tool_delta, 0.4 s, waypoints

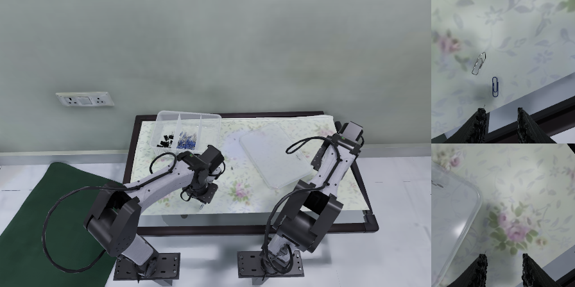R 363 801 429, 20 95 26, 80 -1 -60, 30. L -58 862 359, 7 100 5, 88 -4 -47, 26. Camera 938, -1 83 56, 100 2 0

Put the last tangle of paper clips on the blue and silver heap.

R500500500500500500501 L488495518504492497499
